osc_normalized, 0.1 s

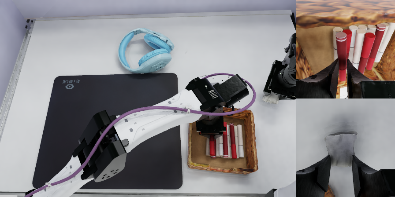R 366 -395 52, 34 -17 -93, -37 -93 4, 37. L 232 -181 42, 12 -26 -96, -7 -96 25, 13. Camera 10 -17 737, 44 5 -89, 2 -100 -4

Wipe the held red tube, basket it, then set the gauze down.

[0.000, 0.000, 0.000, 0.000, 0.000, 0.000, 1.00, 0.001, 0.000, -0.002, 0.012, -0.005, -0.001, 0.35]
